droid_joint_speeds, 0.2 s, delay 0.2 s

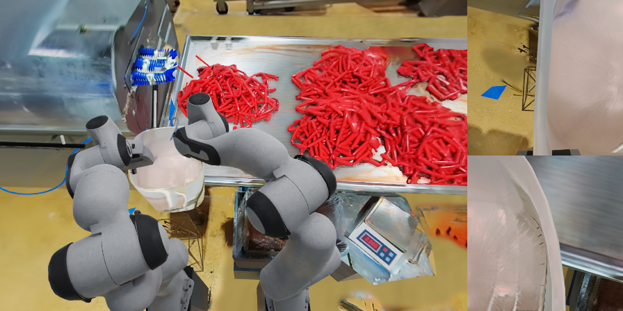R joints 26 7 8 -118 5 127 64, 471 100 294, -2 9 -100, 20 -98 -9, 4. L joints 27 -22 -6 -148 -5 121 58, 364 364 297, -8 -7 -99, 20 -98 5, 4. Camera -149 -47 1242, 52 2 -85, 0 -100 -2

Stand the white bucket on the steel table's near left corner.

[-0.12, 0.23, -0.06, 0.33, 0.00, -0.13, -0.23, 1.00, -0.07, 0.28, -0.14, 0.29, 0.00, -0.01, -0.25, 1.00]
